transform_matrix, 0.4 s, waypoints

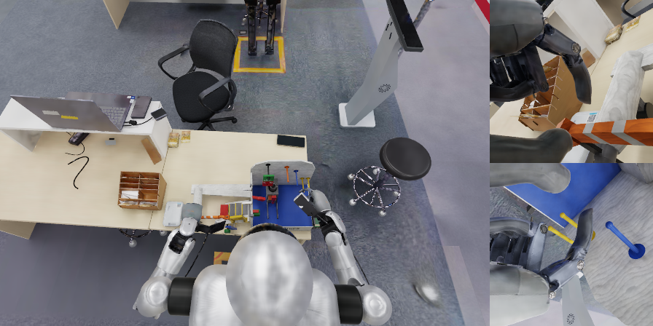R 405 -164 242, 24 67 -70, 97 -19 15, 27, tips 45 125 104, 42 159 117, 15 109 55, -1 115 59, -24 114 57. L 332 281 144, 11 27 -96, -99 4 -10, 30, tips 42 -120 92, 44 -146 128, 17 -105 64, 1 -110 63, -23 -110 63. Camera -19 39 1316, 47 3 -88, 4 -100 -1
right matrix: 0.038 0.970 0.242 0.405 0.719 -0.194 0.667 -0.164 0.694 0.149 -0.704 0.242; gripper: 0.027; thumb: 0.045 0.125 0.104; index: 0.042 0.159 0.117; middle: 0.015 0.109 0.055; ring: -0.001 0.115 0.059; little: -0.024 0.114 0.057
left matrix: -0.008 -0.994 0.106 0.332 -0.963 0.036 0.267 0.281 -0.269 -0.100 -0.958 0.144; gripper: 0.030; thumb: 0.042 -0.120 0.092; index: 0.044 -0.146 0.128; middle: 0.017 -0.105 0.064; ring: 0.001 -0.110 0.063; little: -0.023 -0.110 0.063

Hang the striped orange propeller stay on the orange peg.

right matrix: -0.177 0.960 0.219 0.387 0.490 -0.107 0.865 -0.079 0.853 0.261 -0.451 0.339; gripper: 0.031; thumb: 0.045 0.125 0.103; index: 0.042 0.158 0.117
left matrix: -0.008 -0.994 0.107 0.332 -0.963 0.036 0.268 0.281 -0.270 -0.101 -0.958 0.144; gripper: 0.028; thumb: 0.042 -0.120 0.093; index: 0.044 -0.147 0.128
